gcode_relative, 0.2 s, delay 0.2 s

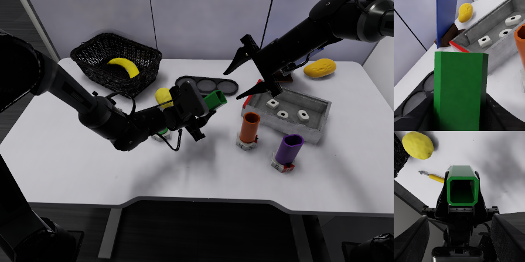R 336 -52 189, 2 69 -72, -70 -50 -50, 59. L 342 14 106, 68 -67 -30, -71 -50 -49, 39. Camera -93 16 536, 63 4 -77, 5 -100 -1

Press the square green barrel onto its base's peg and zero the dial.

T1 G91 G1 X3.7 Y9.6 Z-14.9 A0.4 B0.1 C-0.4 S59.5
T2 G91 G1 X0.0 Y0.0 Z0.0 A0.0 B0.0 C0.0 S0.0
